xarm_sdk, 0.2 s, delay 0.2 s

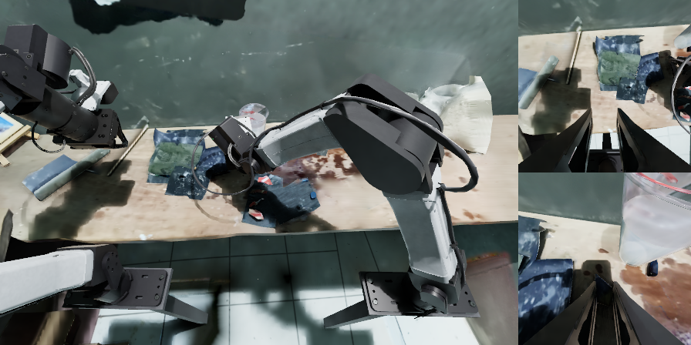R 370 67 23, 73 16 -66, 24 -97 2, 24. L 251 319 191, 40 -1 -91, -1 -100 1, 34. Camera -90 -9 559, 58 4 -81, 2 -100 -3
right.set_servo_cartesian([370.2, 67.3, 22.8, 177.9, -48.4, 15.2])
right.set_gripper_position(210)
left.set_servo_cartesian([251.3, 319.2, 191.1, 179.5, -23.8, -0.1])
left.set_gripper_position(296)

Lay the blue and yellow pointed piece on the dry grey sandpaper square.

right.set_servo_cartesian([372.3, 69.7, 23.6, 179.2, -49.3, 14.5])
right.set_gripper_position(150)
left.set_servo_cartesian([251.4, 319.3, 191.2, 179.5, -23.8, -0.2])
left.set_gripper_position(301)
